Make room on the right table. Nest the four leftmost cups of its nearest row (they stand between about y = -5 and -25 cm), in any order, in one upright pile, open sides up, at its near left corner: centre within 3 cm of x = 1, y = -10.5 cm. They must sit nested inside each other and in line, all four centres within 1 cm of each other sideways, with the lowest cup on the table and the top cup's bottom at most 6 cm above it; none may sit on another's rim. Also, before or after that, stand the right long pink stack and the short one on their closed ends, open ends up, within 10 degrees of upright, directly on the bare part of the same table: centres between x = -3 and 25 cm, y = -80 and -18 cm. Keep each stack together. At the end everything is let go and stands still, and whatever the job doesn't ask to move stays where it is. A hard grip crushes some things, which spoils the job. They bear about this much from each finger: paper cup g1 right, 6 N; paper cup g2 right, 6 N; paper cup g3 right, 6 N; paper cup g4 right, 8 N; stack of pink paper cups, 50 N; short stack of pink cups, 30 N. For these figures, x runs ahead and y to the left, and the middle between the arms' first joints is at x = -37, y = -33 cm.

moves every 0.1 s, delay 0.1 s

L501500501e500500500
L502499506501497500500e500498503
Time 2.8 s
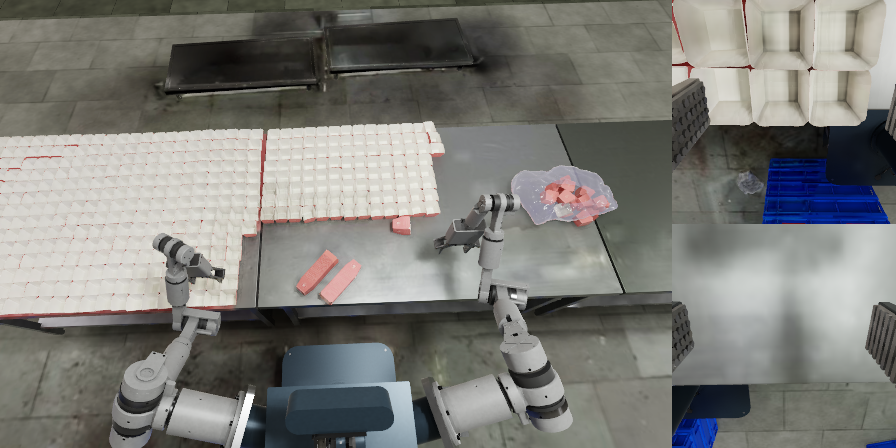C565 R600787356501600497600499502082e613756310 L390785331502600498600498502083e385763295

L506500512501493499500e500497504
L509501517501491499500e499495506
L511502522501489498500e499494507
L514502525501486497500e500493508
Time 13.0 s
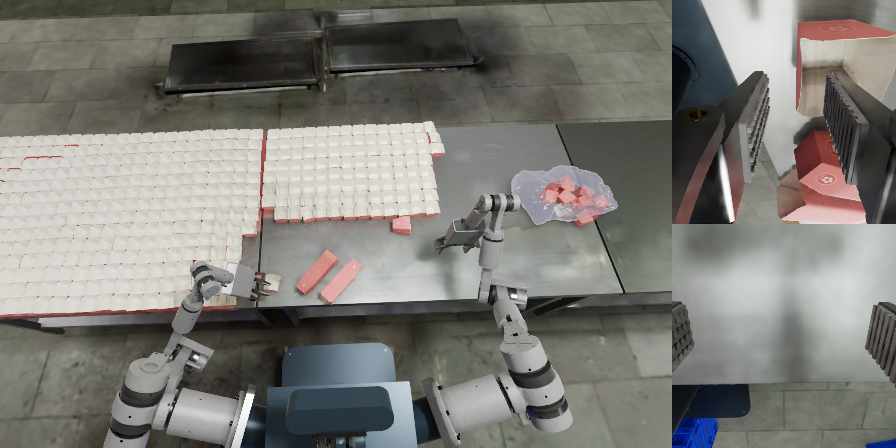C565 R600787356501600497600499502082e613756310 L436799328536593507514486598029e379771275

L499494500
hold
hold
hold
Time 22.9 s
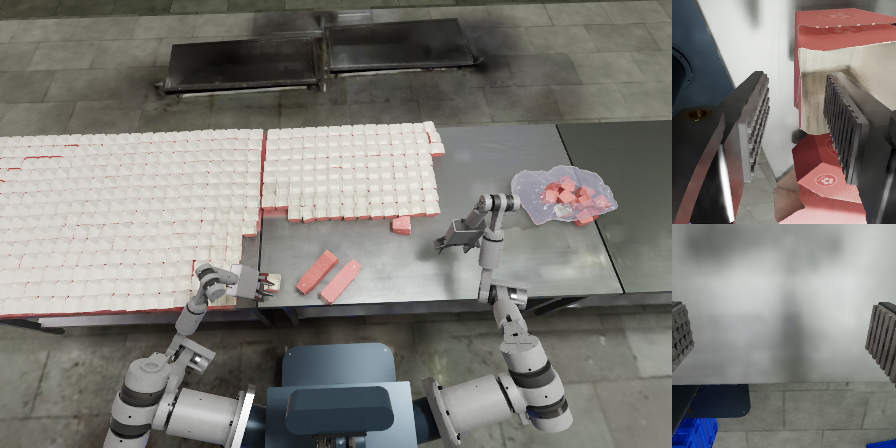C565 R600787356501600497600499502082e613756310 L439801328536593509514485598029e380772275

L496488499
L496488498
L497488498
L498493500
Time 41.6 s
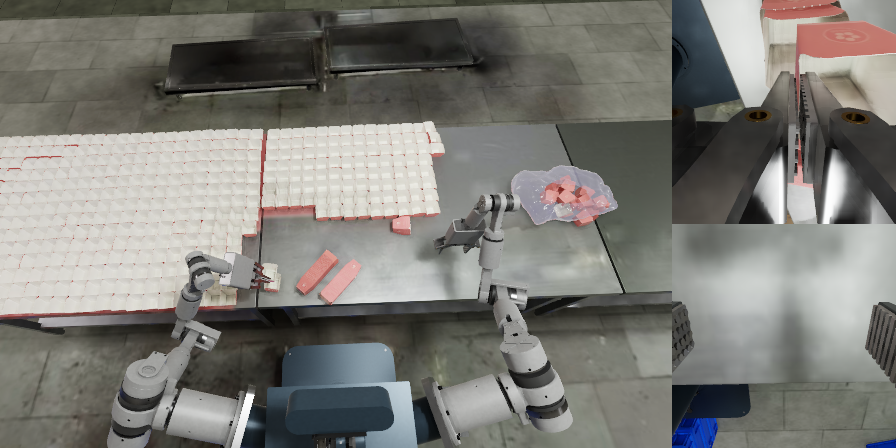C565 R600787356501600497600499502082e613756310 L439785332537593510512485598002e384767288

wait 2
L501504495500501501500
L502508491
L501506494
L501507495
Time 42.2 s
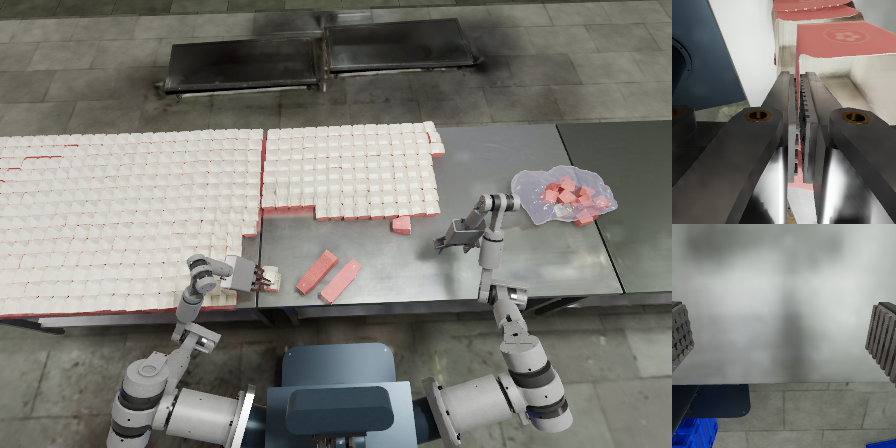C565 R600787356501600497600499502082e613756310 L439787330536593509513485598002e384768286

L501509495
L500511496
L500512498
L500507499
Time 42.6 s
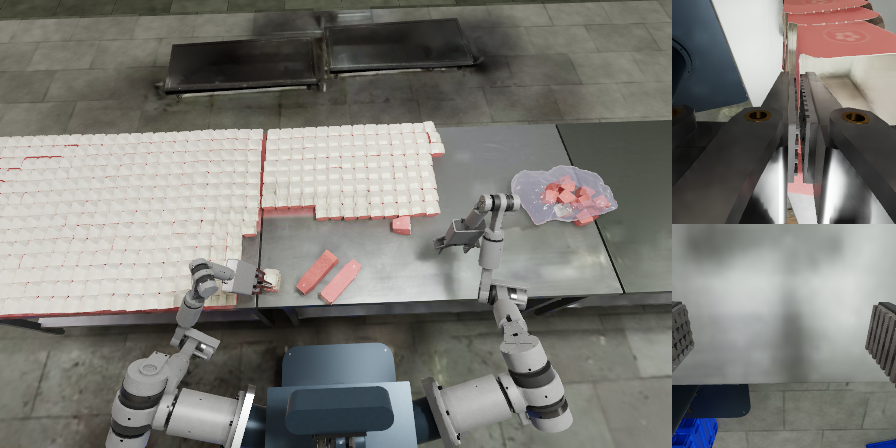C565 R600787356501600497600499502082e613756310 L439791328536593510513485598002e384770282

L500506499
L500508500
L500508499
L500504499501500500528e494500497
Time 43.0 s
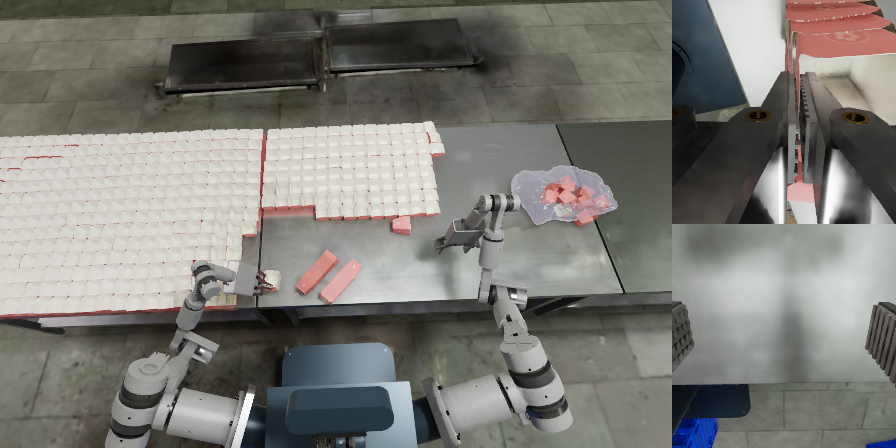C565 R600787356501600497600499502082e613756310 L439794328536593510513485598002e383771280

L500501500501500500528e494499500
L499500500500500501520
hold
hold
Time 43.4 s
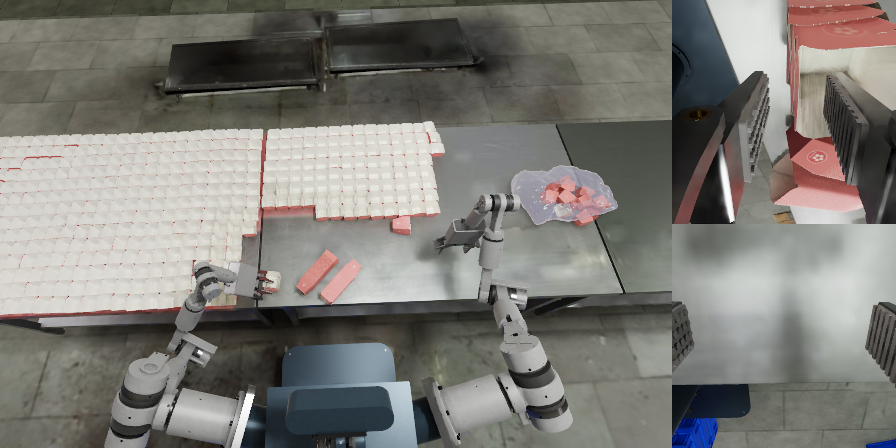C565 R600787356501600497600499502082e613756310 L439795328536593510513484598029e381771279

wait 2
L498495499
L496490498
L496488499
L496488499
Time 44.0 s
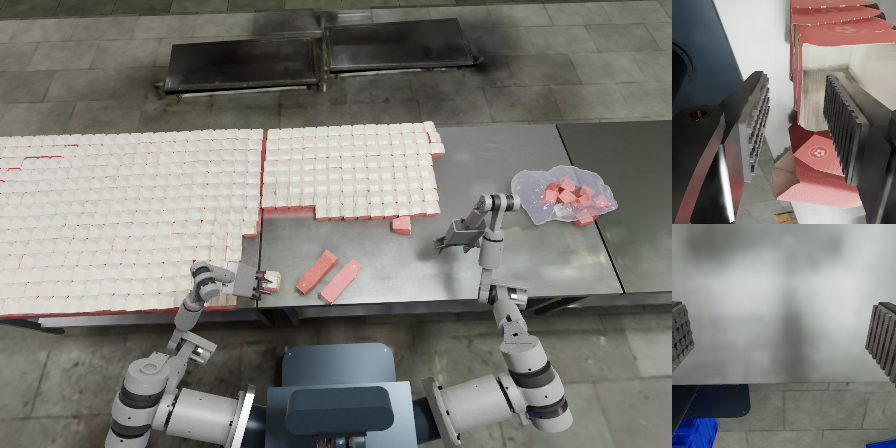C565 R600787356501600497600499502082e613756310 L438792327535593510513485598029e381770280

L496488499
L496487499
L498493500
hold
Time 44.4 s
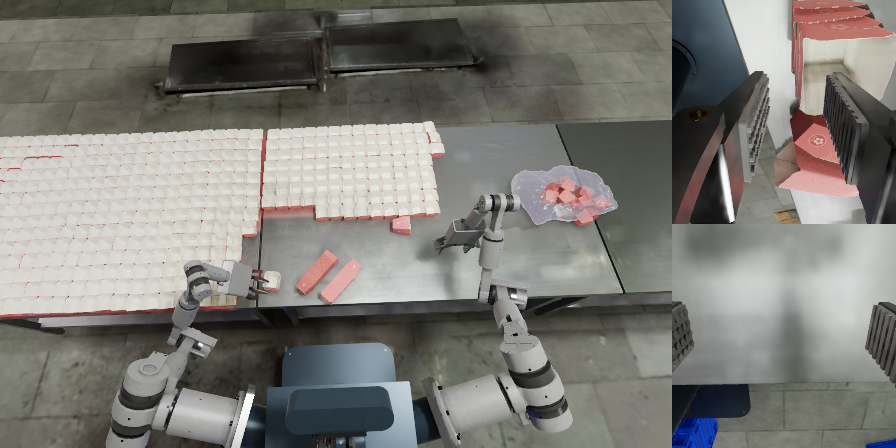C565 R600787356501600497600499502082e613756310 L437788327535593510513485598029e381768284

hold
hold
L484494502e490496503
L449480507499500500500e467486509
L425467509e453478512
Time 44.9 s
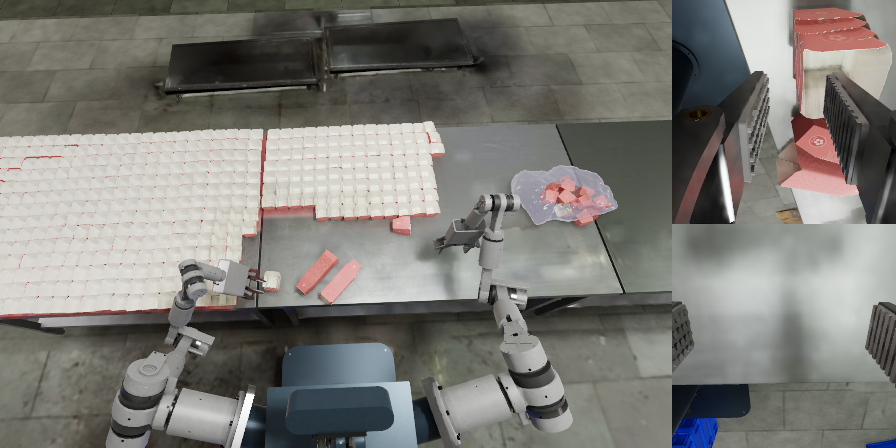C565 R600787356501600497600499502082e613756310 L431785327536593509514485598029e378767284

L440469508e462480508
L475485505e483491503
L495497501
hold
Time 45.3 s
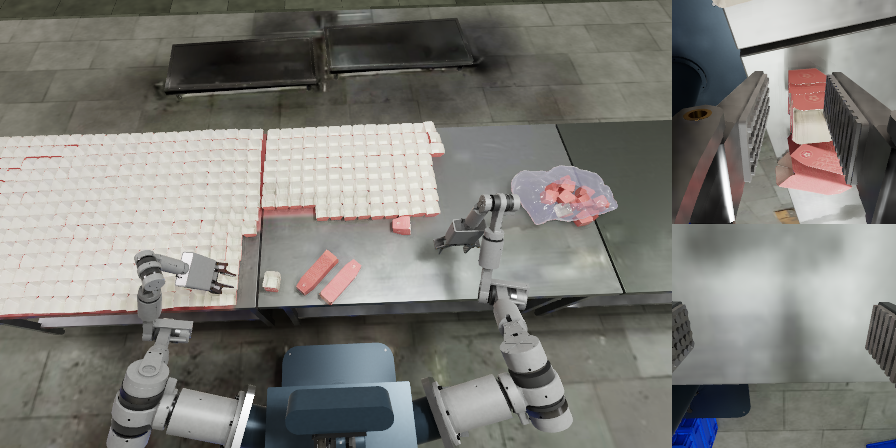C565 R600787356501600497600499502082e613756310 L412776329535593510512485598029e365761287

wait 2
R500500502500502500500e499500501
R498500506501506501500e497499502
R495500511501512503500e493498504
R494501517501517504500e489497506
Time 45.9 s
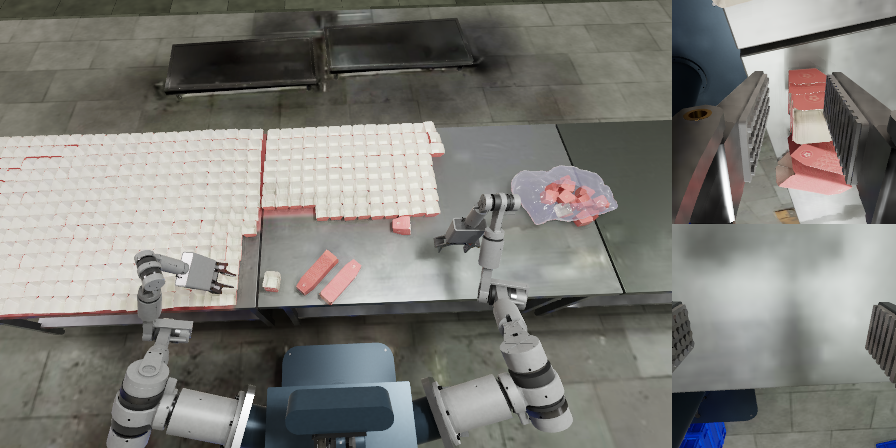C565 R600787358500600497600500494082e612756311 L412776329535593510513485598029e365761287

R492501521501522505500e487496508
R490501523500526506500e485495509
R490503525499528506500e482494509
R488503525499530506500e480493510
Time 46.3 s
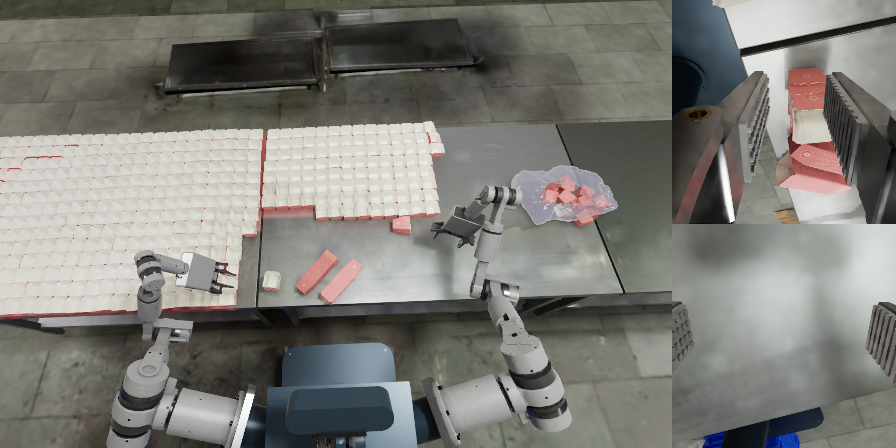C565 R596788367492600500591507459082e606754314 L412776329535593510513485598029e365761287

R486504524498531507500e480493509
R484506524496531508500e480491510
R482507522495530508500e479491510
R481508519494528507500e479491508
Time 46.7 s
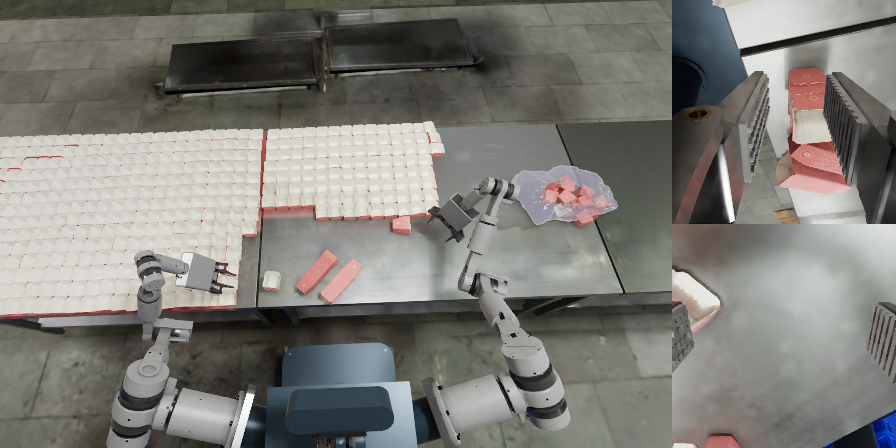C565 R590790378482598502559512420082e598750318 L412776329535593510513485598029e365761287

R481509517494527507500e480491508
R481508514494525506500e482491506
R480508511493521505500e483491506
R482507509494518505500e486491505
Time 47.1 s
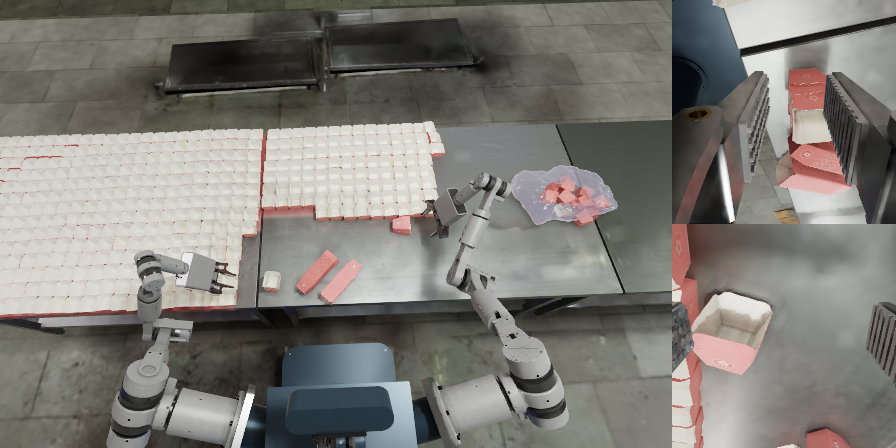C565 R582794385474597501521507402082e589747321 L412776329535593510513485598029e365761287

R484506507495514504500e488494504
R488505504496510502500e492495503
R493502502498506501500e495497502
R497500501e498498501
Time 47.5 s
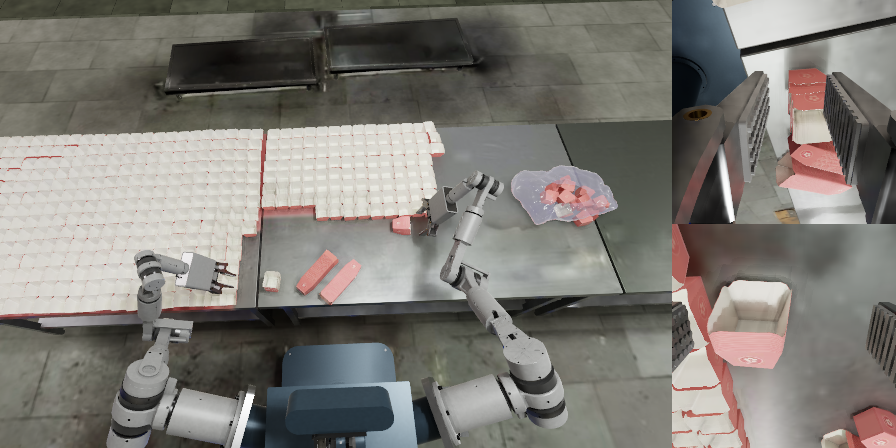C565 R577796387470595500501501400082e585744322 L412776329535593510513485598029e365761287

hold
hold
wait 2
R499503499500501500460
R498506498500502500460
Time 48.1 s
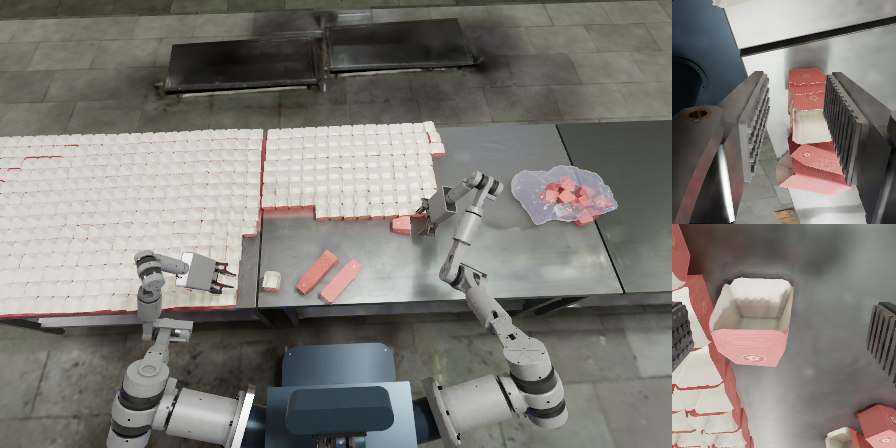C565 R576796388470595501500501400078e584744322 L412776329535593510513485598029e365761287

R497506498500502501460
R498506497499502501474
R498506498500503500493
R497507499
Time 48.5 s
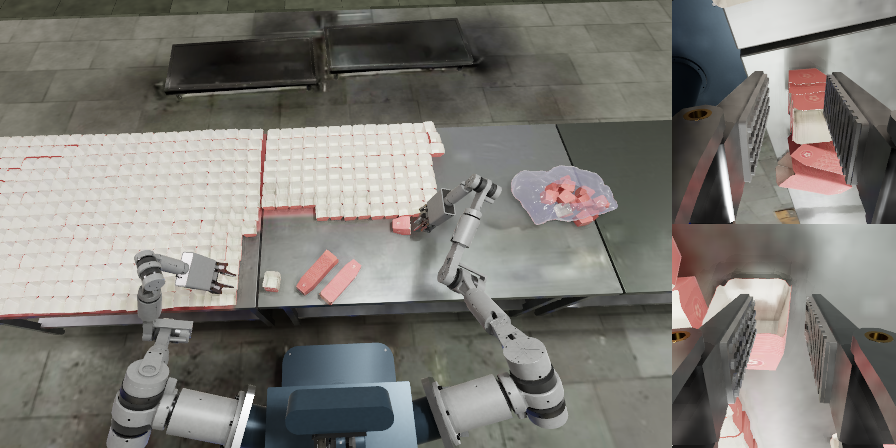C565 R575799387469595501496500400026e583746321 L412776329535593510513485598029e365761287

R496509498
R496510498499501500500
R496510499
R497510499e504506496
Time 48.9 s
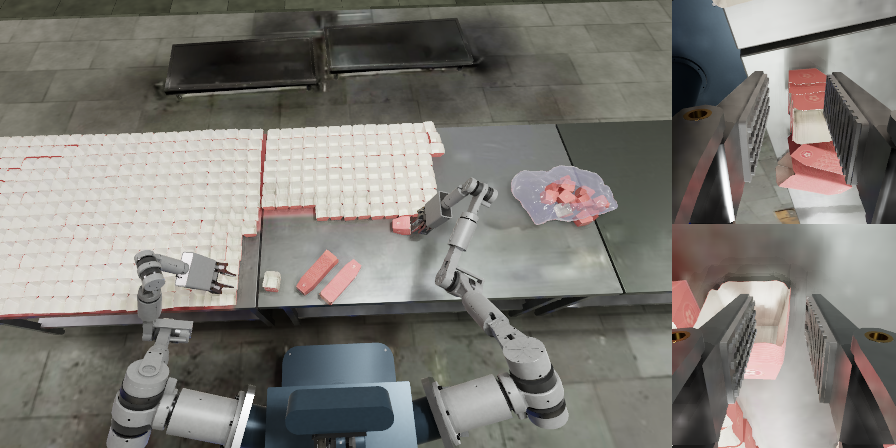C565 R574802387469595502494500400026e582748319 L412776329535593510513485598029e365761287

R498507499e506506496
R499507499
R498507500
R498507500
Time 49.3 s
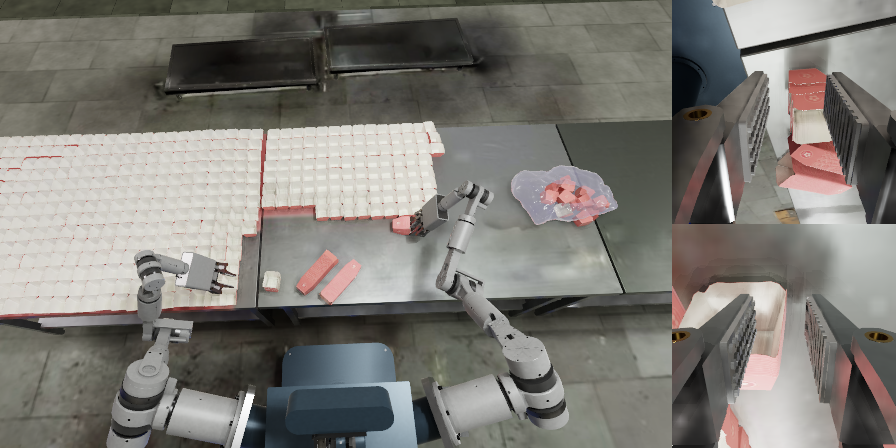C565 R572806386469595502494500400026e582749317 L412776329535593510513485598029e365761287

R499504500
R499503500
R498505500
R498505500
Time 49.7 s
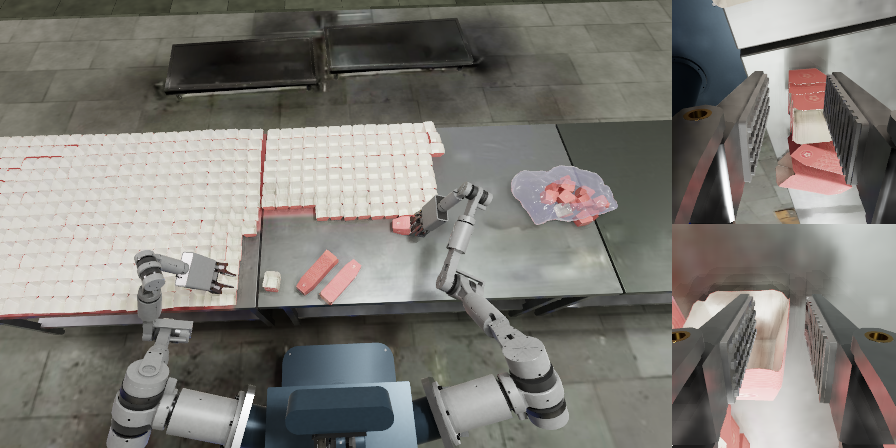C565 R572808386469595502494500400026e583750317 L412776329535593510513485598029e365761287

R498505500e505504497
R499504499e506504497
R501502499500500500480
R500500500500500500480
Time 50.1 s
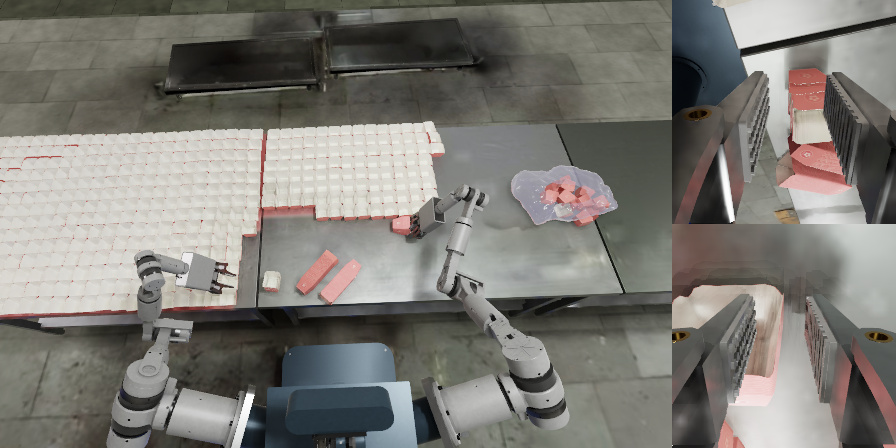C565 R570810386468595501495499400022e583751316 L412776329535593510513485598029e365761287

R500500500500500500487
hold
hold
hold
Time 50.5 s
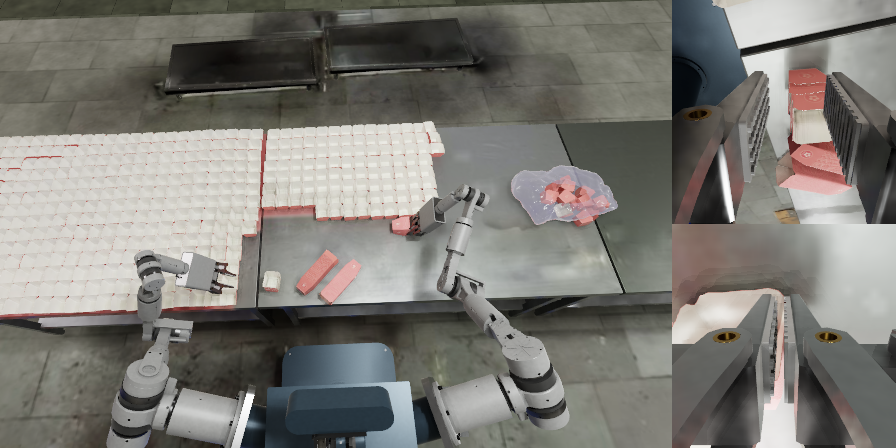C565 R570810386469595501495499400003e583751316 L412776329535593510513485598029e365761287

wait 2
R500496500
R500492500
R500491500
R500491501
R500495501
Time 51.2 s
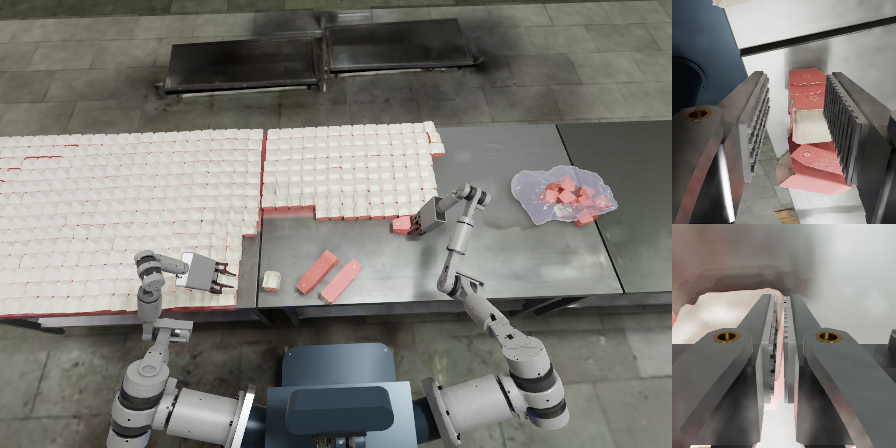C565 R570808385468595501495499400003e583751316 L412776329535593510513485598029e365761287

hold
hold
hold
R500499499503496493500
R501497499505493486500
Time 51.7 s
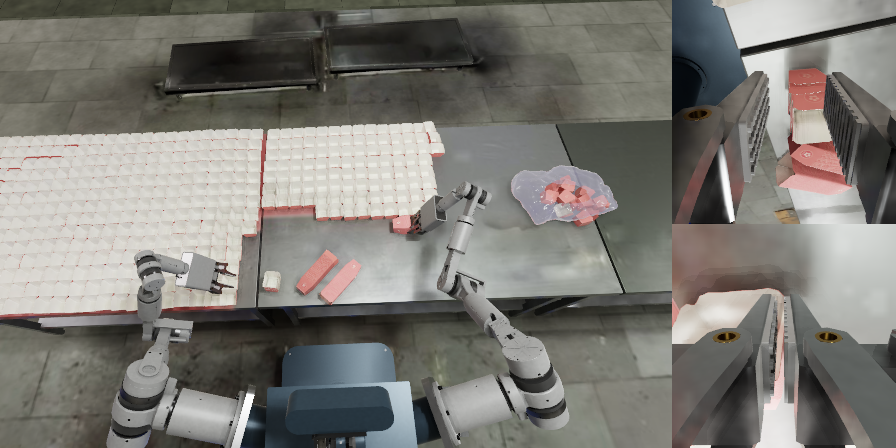C565 R572806386471596502495501400003e583750316 L412776329535593510513485598029e365761287

R500495499505492485500
R500494498505491485500
R501494497506491485500
R501494497506491485500e504509491
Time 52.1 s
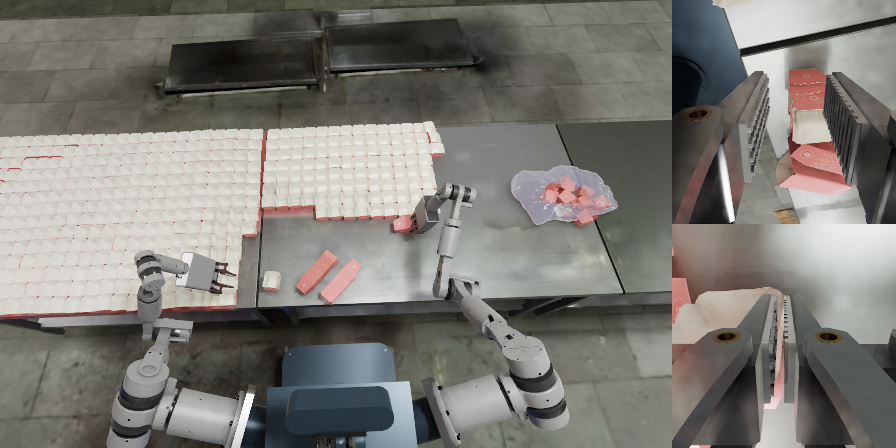C565 R573804386493599509509509401003e580753313 L412776329535593510513485598029e365761287

R501494497505491485500e508508493
R503494498505491484500
R502494498506492484500
R500495498506492485500
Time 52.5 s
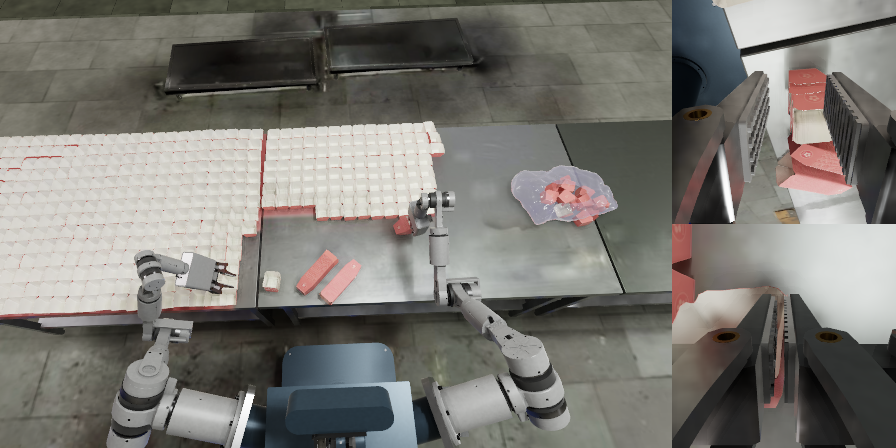C565 R573801384515597518524514404003e581756309 L412776329535593510513485598029e365761287

R501496498505491485500e510506495
R501496498505491485500e513504497
R502496499506491484500
R501497499506492484500
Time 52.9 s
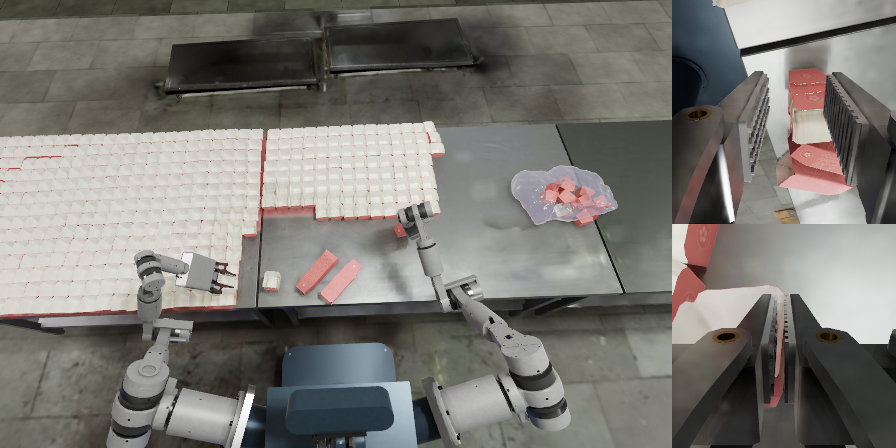C565 R573799383533589530540515410003e583759306 L412776329535593510513485598029e365761287

R500498499505492485500
R500498500505491485500e510502498
R500498500505491485500e512501499
R501498500505491484500
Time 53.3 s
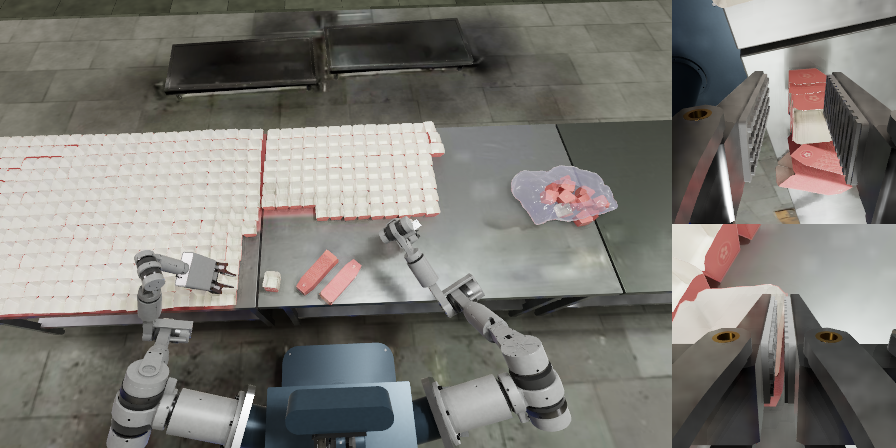C565 R574798383548577543555512417003e585761304 L412776329535593510513485598029e365761287

R501499500506492484500
R500500500506492485500
R500500500505491485500
R500499500505491484500e508501499
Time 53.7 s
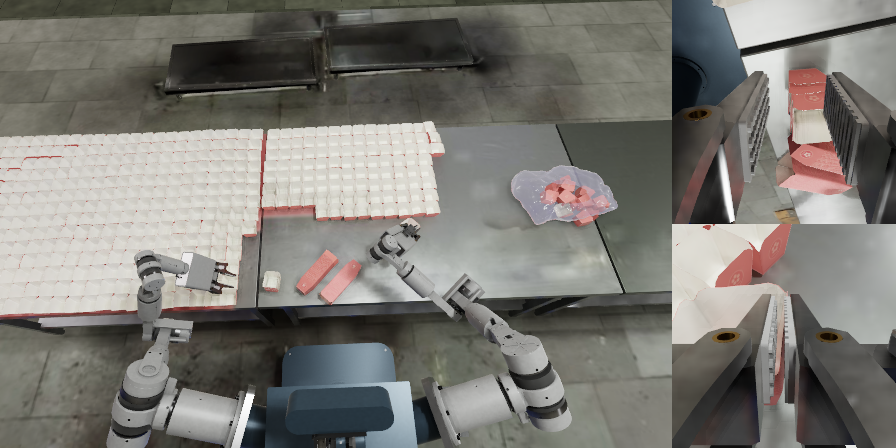C565 R575797384558559556567506426003e588763302 L412776329535593510513485598029e365761287

R499500500502496491500e505498502
hold
hold
hold
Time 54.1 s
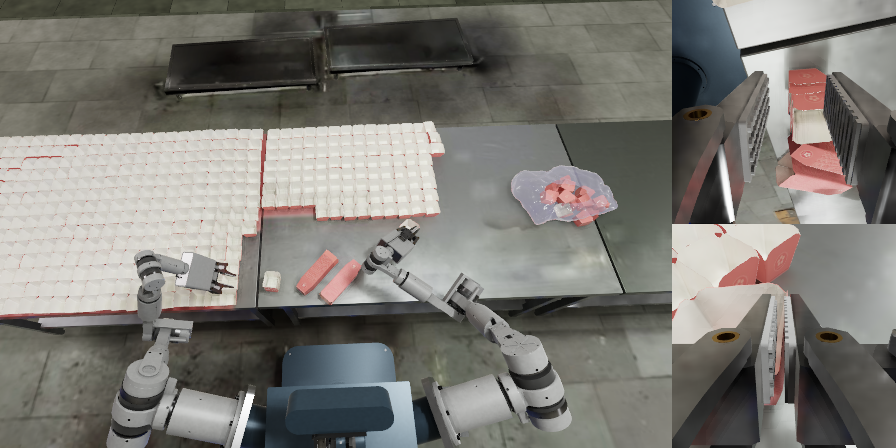C565 R575798384561551561571500430003e589763302 L412776329535593510513485598029e365761287

hold
R500503499
R500506499501500500500
R499506499
R499507498
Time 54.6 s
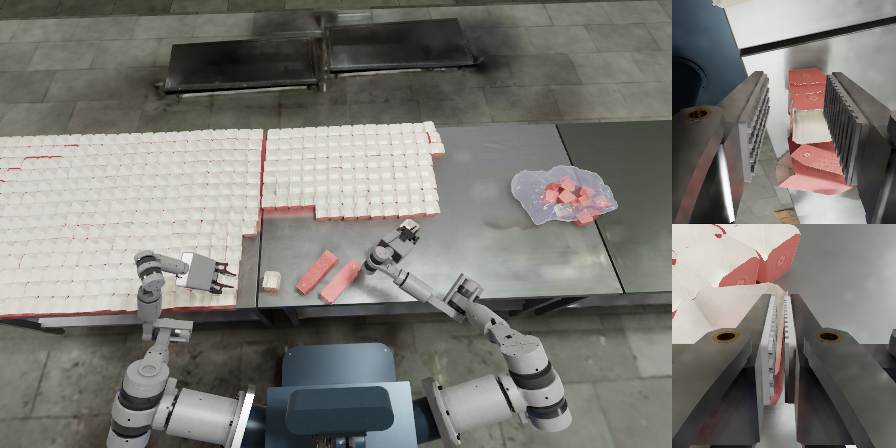C565 R575799384561550562571501429003e590763301 L412776329535593510513485598029e365761287

R500504499501500500526
R500501500501500500526
R500500500500500500520e502497504
R500500500500500500506e502497504
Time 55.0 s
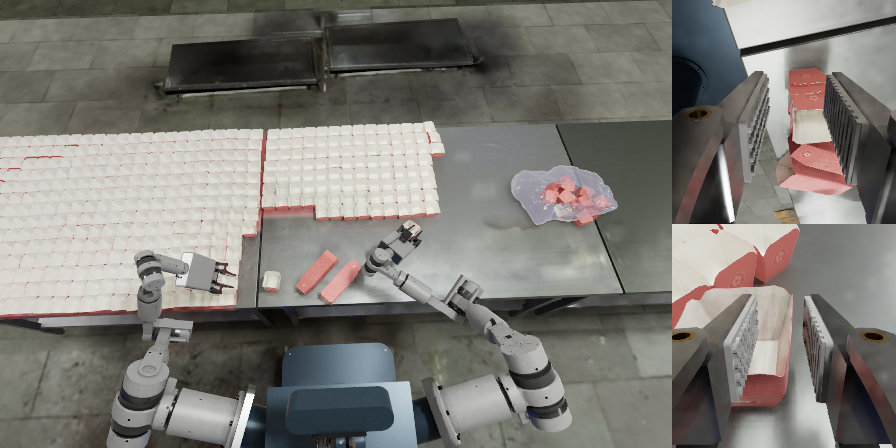C565 R575800383561549562571501429026e590764301 L412776329535593510513485598029e365761287

hold
hold
hold
R496496497
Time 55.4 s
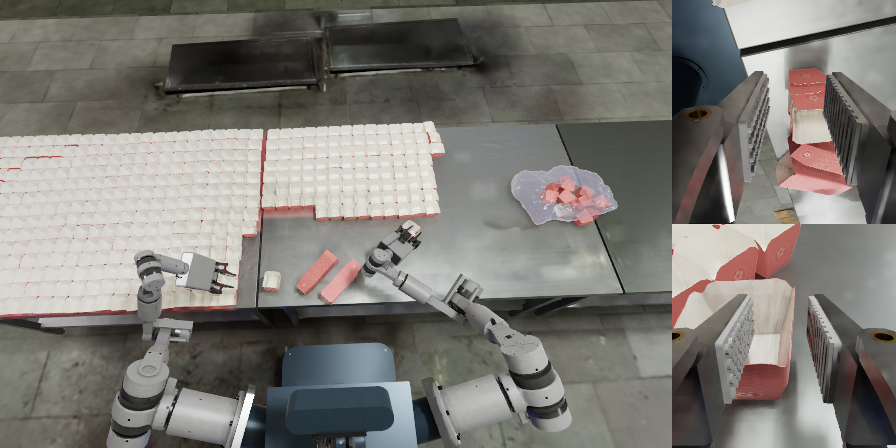C565 R574801383561550562571502430028e590763301 L412776329535593510513485598029e365761287

R493493493
R492493493
R492493493
R491492493500500500540
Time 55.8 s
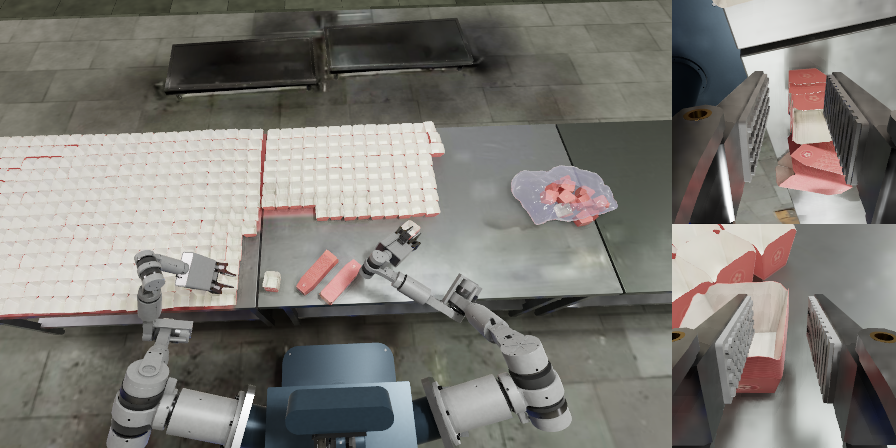C565 R573798381561549562571501429028e589763301 L412776329535593510513485598029e365761287

R491492493500500500540e497494507
R491492493500500501540e498494508
R492491494500500500523
R496496496500500500512
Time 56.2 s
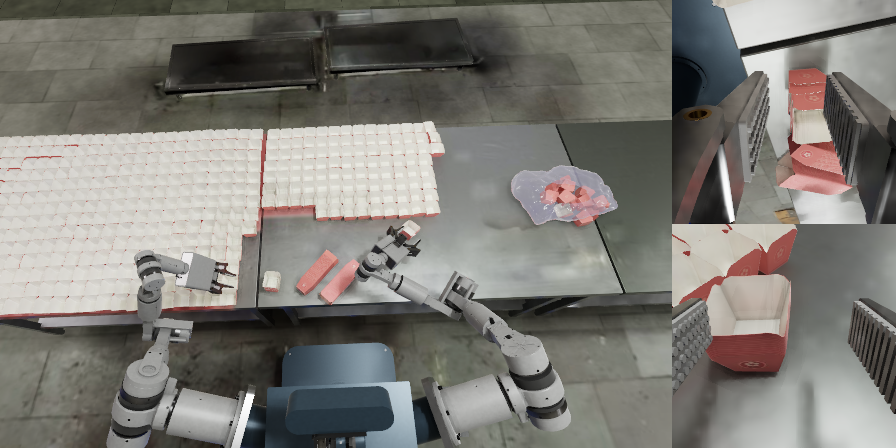C565 R569795377561550562570501429072e587761303 L412776329535593510513485598029e365761287

R499499500500500500505
hold
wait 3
R496502498499500502500e499499501
R482508494496500506500e491497503
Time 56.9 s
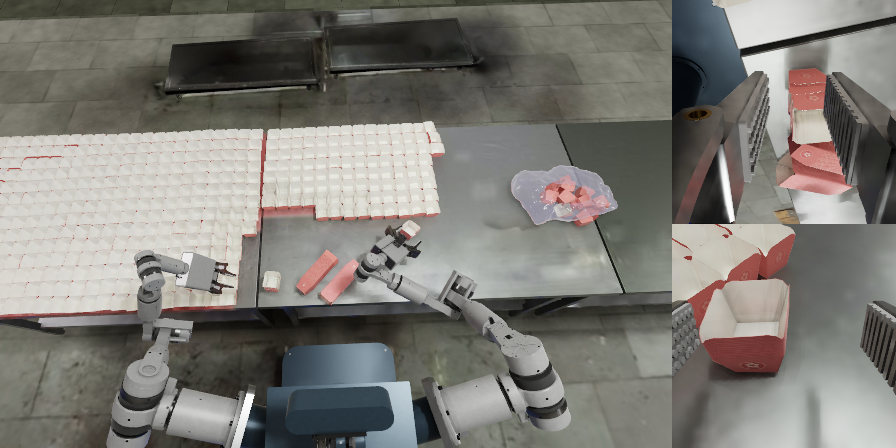C565 R568794377561550561570501429078e585761303 L412776329535593510513485598029e365761287

R465514489492500510500e480493505
R448515482488500515500e472489507
R434514474485499518500e466485507
R424509467483499519500e462482507
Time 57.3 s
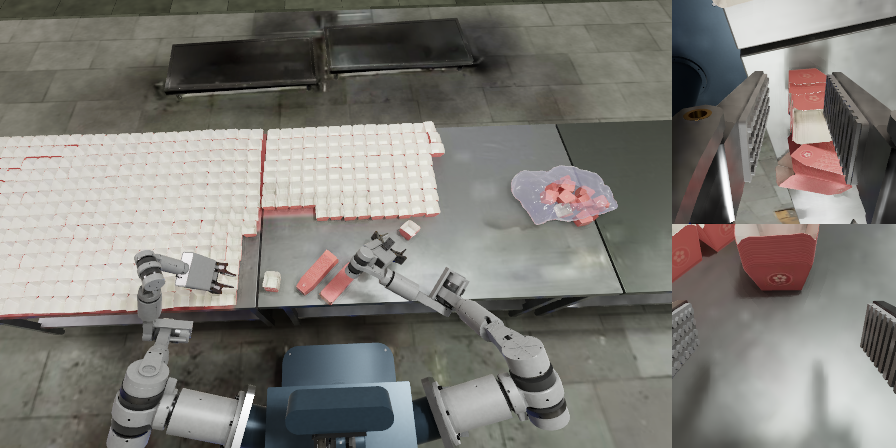C565 R551800369550569552570503429078e577757305 L412776329535593510513485598029e365761287

R419502459482498519500e460480505
R419495454482496518500e462480503
R427489452482496516500e466480501
R438485455484497513500e471482500
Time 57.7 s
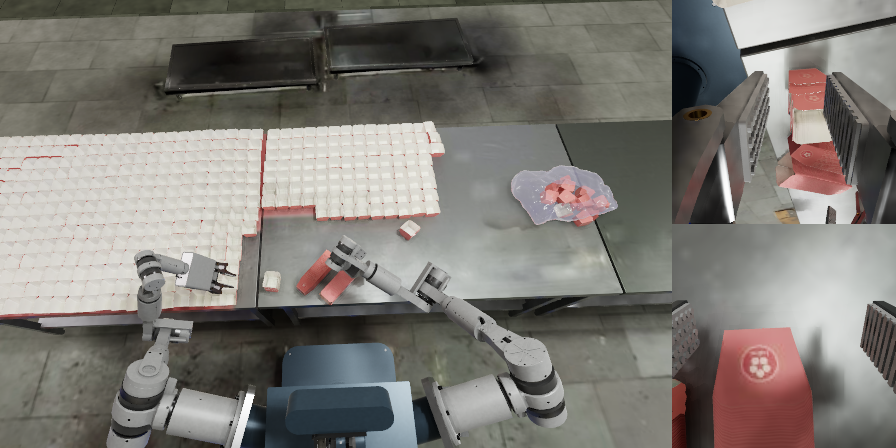C565 R517801349527592530572501431078e562750306 L412776329535593510513485598029e365761287

R454486465489497509500e478486499
R472490479494497506500e488492499
R491496492497499502500e496497500
hold
